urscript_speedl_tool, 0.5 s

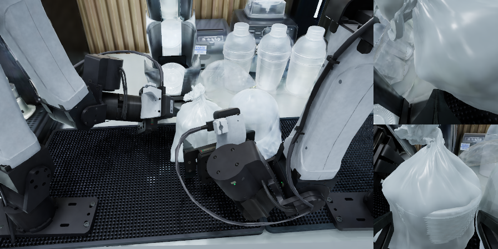R 43 362 380, -34 15 93, 94 -1 34, 98. L -19 358 461, 91 32 27, 0 64 -77, 0. Camera 427, 0 65 76, 100 0 0

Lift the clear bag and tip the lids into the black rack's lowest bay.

speedl(in_tool([0.000, -0.009, -0.009, 0.17, 0.01, -0.02]), a=5) # right
rq_move(0) # right
speedl(in_tool([0.005, 0.014, -0.019, 0.00, -0.01, 0.00]), a=5) # left
rq_move(255) # left
